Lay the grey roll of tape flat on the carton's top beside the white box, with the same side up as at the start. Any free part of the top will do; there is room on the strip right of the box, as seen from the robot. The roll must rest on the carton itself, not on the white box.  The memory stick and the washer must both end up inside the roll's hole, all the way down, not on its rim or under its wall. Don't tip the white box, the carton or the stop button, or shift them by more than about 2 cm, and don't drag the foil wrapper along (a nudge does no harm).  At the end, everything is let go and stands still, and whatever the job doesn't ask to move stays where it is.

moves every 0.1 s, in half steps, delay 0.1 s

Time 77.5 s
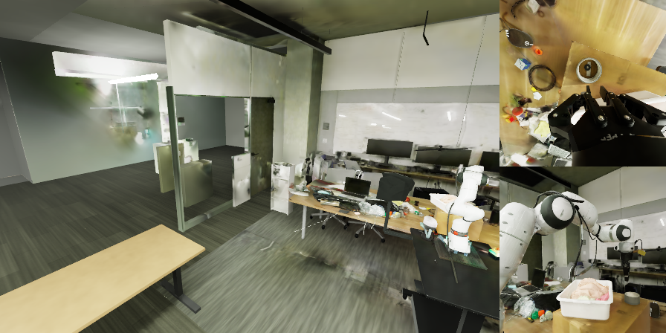C516 R999755837501600502461503408030e999677756

R495502490494504502500
R495500490494504502500
R497500492494502500500
R502498494
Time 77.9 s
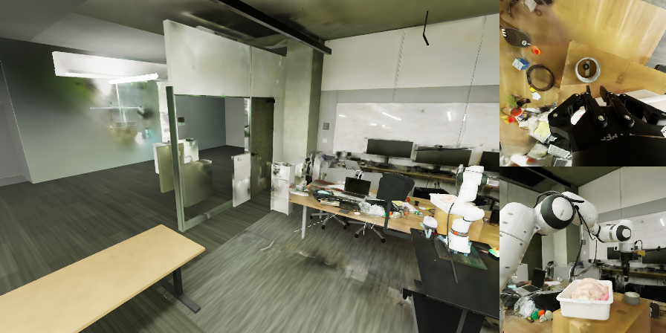C516 R999756836499600501460501408030e999677756

R504496496
R504496498
R504496500
R504496502
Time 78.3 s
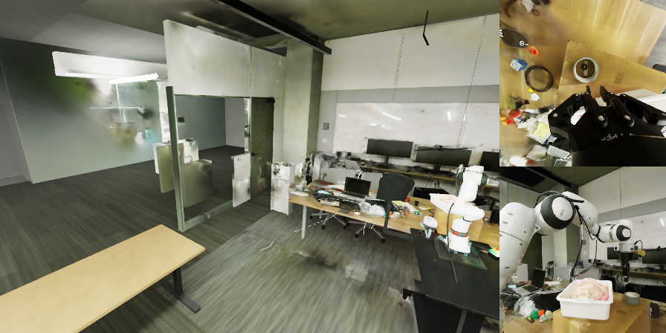C516 R999756835500600500460500408030e999677756

R502498504
hold
hold
R502502502
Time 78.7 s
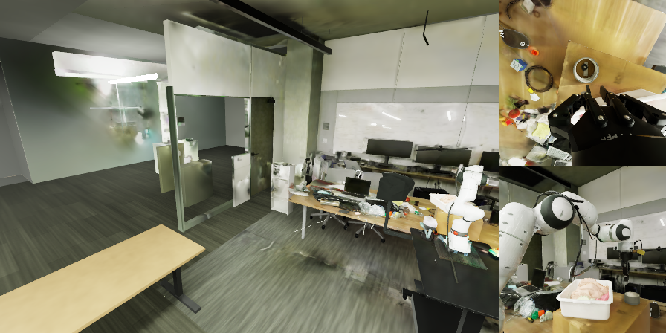C516 R999755835500600499460500408030e999677757

R502504500
R504504500
R504504500
R504504500
R504504500
R504502500
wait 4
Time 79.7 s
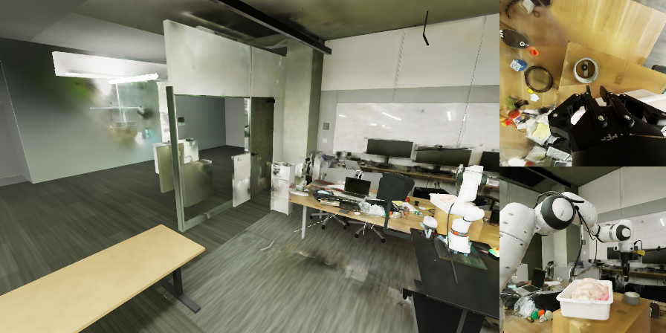C516 R999755835500600499460500408030e999677757

hold
hold
hold
hold
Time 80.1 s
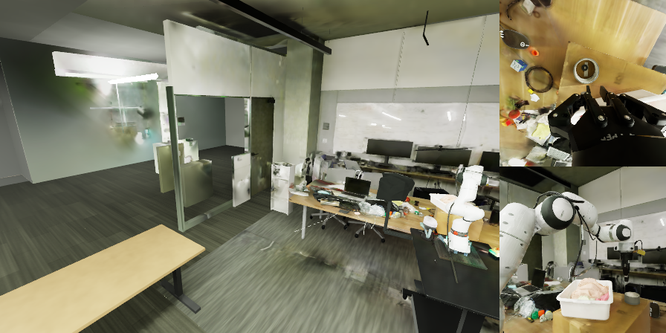C516 R999755835500600499460500408030e999677757

hold
hold
hold
hold
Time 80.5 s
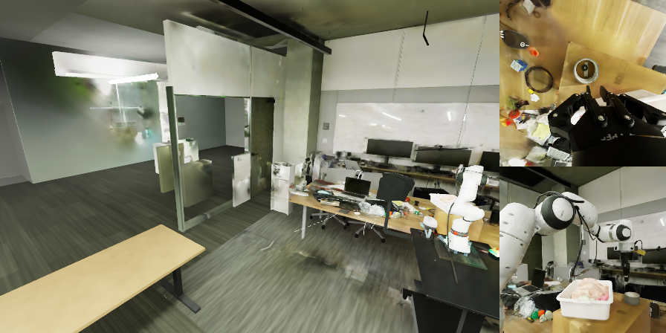C516 R999755835500600499460500408030e999677757

done
